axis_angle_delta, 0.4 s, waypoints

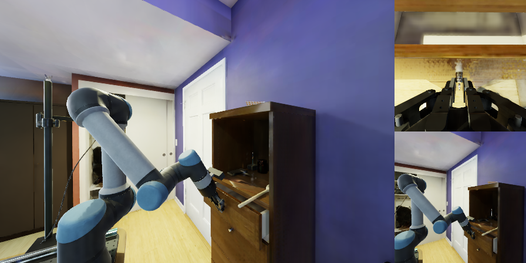R 486 -102 155, 54 -1 -84, 0 -100 1, 11. Camera 120 -539 497, 50 87 0, 87 -50 0

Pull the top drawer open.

position: -1.7 0.1 0.1; rotation: 0.81 0.58 -0.08 0.4; gripper: 3.0
